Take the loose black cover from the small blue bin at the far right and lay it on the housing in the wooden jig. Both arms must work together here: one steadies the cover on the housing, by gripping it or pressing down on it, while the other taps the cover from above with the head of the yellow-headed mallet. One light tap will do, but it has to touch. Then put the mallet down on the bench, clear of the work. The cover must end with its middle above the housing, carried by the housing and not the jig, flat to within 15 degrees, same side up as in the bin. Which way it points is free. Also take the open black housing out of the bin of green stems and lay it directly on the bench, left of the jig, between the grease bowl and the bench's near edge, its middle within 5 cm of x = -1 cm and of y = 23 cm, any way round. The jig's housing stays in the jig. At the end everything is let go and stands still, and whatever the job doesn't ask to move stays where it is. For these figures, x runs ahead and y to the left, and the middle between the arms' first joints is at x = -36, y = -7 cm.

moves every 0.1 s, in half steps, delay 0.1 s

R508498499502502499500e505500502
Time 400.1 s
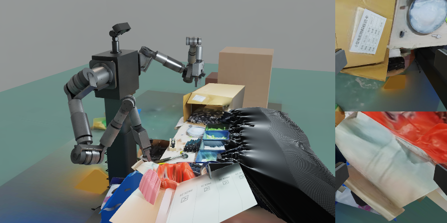C520 R476692598526596493535484408080e415681586 L556648786499600500464499407080e547628839

R530496500506510498500e520500510
R559492493511518494500e538498518
R584490491516524492500e556496526
R602488488519530493500e572490534
R617488487519532495500e586482539
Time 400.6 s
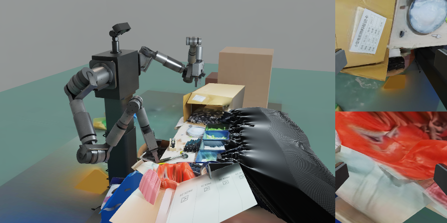C520 R493690593529596495515490402080e425679589 L556648786499600500464499407080e547628839

R624490491520534497500e593474545
R626494497520534501500e597466550
R624498508518532504500e598458554
R618502519515528505500e593454558
R608504529512524509500e590448559
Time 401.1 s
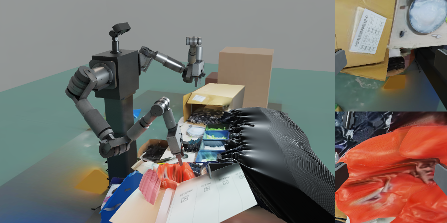C520 R525690588527596498481503402080e448670601 L556648786499600500464499407080e547628839

R597506539508520510500e583444559
R585506548504514511500e572444559
R570506553502508512500e563444556
R557504552500504511500e552450549
R543502548497504510500e539458543
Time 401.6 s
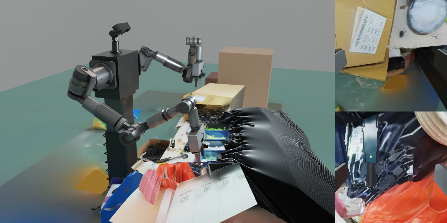C520 R546692595517598495466501406080e465657613 L556648786499600500464499407080e547628839

R528500541498502507500e527470535
R515500531e515482522
R508500521e506494511
R501502515
R498502513
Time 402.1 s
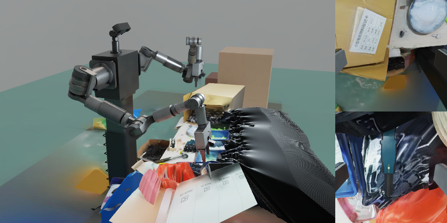C520 R550692599515599493465498406080e470652618 L556648786499600500464499407080e547628839

R498502513
R500504511
R500504511
R499502509
R500500506
hold
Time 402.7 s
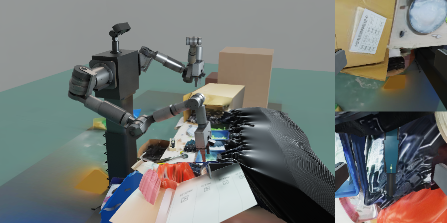C520 R550692600515599493465499406080e470652618 L556648786499600500464499407080e547628839

hold
hold
L504502492e501502496
L513510472497496503500e503504484
L525522446493490509500e502510471
L537536425491488512500e504514458
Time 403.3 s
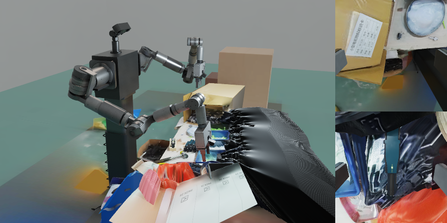C520 R550692600515599493465499406080e470652618 L559650780496600497468496405080e547629835

L546548409491486510500e504518445
L555562399491482510500e502520435
L560576395495482508500e501520427
L563588398498482507500e499518422
L562596407503484503500e494518419
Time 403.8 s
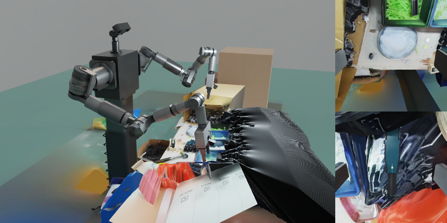C520 R550692600515599493465499406080e470652618 L576668754491599488485487402080e547633820

L558602419506486500500e492516420
L552602432508490497500e490514425
L545596448511494494500e487512430
L534584460512496491500e486510439
L527570473510498492500e486508450
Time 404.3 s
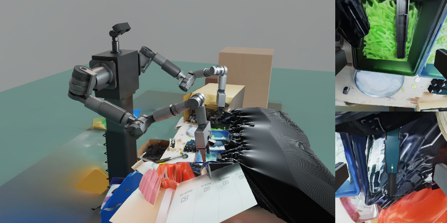C520 R550692600515599493465499406080e470652618 L591694738497600496494496400080e545637802

L517552483509500495500e491506463
L507530489e494502477
L502510495e497500491
hold
hold
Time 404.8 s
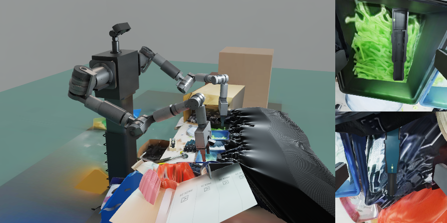C520 R550692600515599493465499406080e470652618 L593701736499600500494500400080e543638796

hold
hold
R498510501498500501462 L497510497500500500460
R497518499498500501462 L492518496500498500460
R498522501500500500483 L490524495500498500477
R498524501 L490528495500500500491
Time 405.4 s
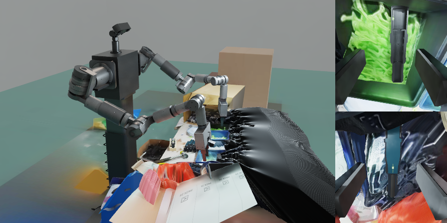C520 R550694600515599493465499406045e469653619 L592704735500600499495499400040e543639796

R497516499 L493518498
R497516499 L494516496
R498520501 L492522495
R498514501 L492516496
R498516501 L495518498
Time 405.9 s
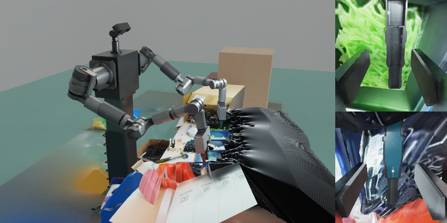C520 R550699600514599493465499406044e468656620 L591709734499600500495500400037e541642795

R497522499500502500500e497508514 L492524495
R497516499e498504513 L493516498
R500514506 L495516498
R500518500 L496522495
R498522501 L495526498
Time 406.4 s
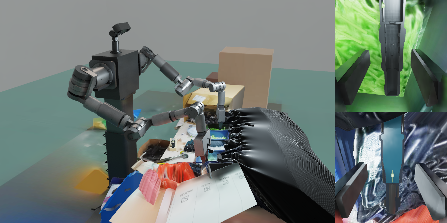C520 R550703600515599493464498407044e467657621 L590714732500600499495499400037e540645795

R498520501 L496526499
R498516501 L498522501
R499512498 L498516501
R500506500500500500469 L498508501500498500475
R498504501500500500469 L498502501500500500475
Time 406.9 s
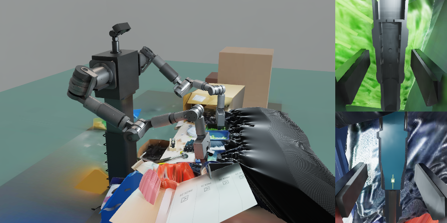C520 R550706601515599494464500407024e466658621 L589718732500600500495500400019e539646794

R497504499500500500489 L500500500500500500493
R499502498501500502494 L500500500500500500494
R499502498501500502494 L500500500500500500494
R499500498500500500495 L501500502500500500494
R498492501500500500505 L501490502500500500505
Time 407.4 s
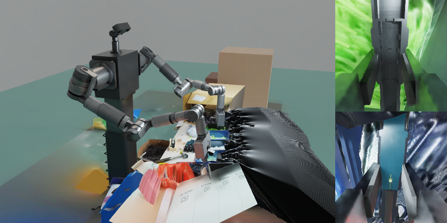C520 R550706602515599494464500407019e467658622 L589718732500600499495499400018e539646795

R497484499 L500478500
R501480497 L500472500
R502476499 L501472497
R502484499 L502484499
R501486497 L502482499
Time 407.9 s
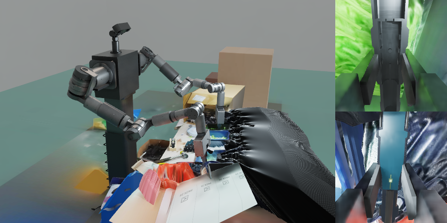C520 R550703602514599495464500407019e467657622 L588713732500600499494499400018e540645795

R499480498 L500476500
R500486500 L502484499
R498486501 L500484500
R496482501 L498474501
R500488500 L502482499
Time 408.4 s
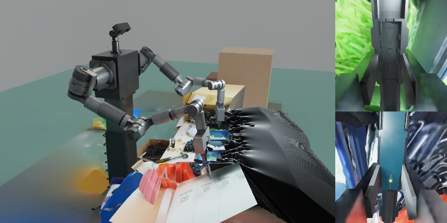C520 R549699602514599495464500407019e468656622 L588708732500600500495500400018e541643795

R496486501 L500484500
R493482505e502500512 L495476504
R497488503e502500512 L498484501
R495490508 L496484501
R490484508 L492476503
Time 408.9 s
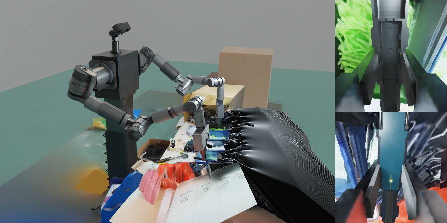C520 R547695602514599494464499407018e468655622 L587703732500600500495500400018e542642796

R493490505 L496484501
R493492505 L496486501
R488486509 L491478503
R493490505 L494484502
L500496500
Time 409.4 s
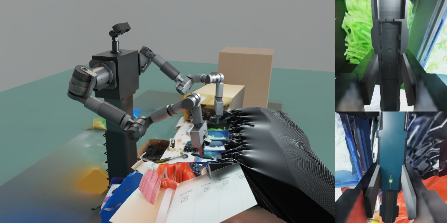C520 R545692603514599494464500407018e468656623 L586699733500600499494499400018e542642796

hold
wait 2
R502502512498494501500e497504503
R503504548497476499500e494512513
R500508594497452497500e487526524
R493518639495430498500e480534533
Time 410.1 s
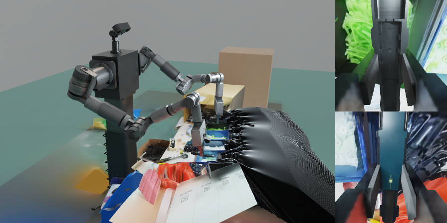C520 R546693613516599495483498402018e466659626 L586698733500600499495499400018e542641797

R477526676493412498500e476540539
R452532702494400500500e471544544
R424538719494392502500e468544546
R394544719497388503500e463544545
R371544702499390503500e463540543
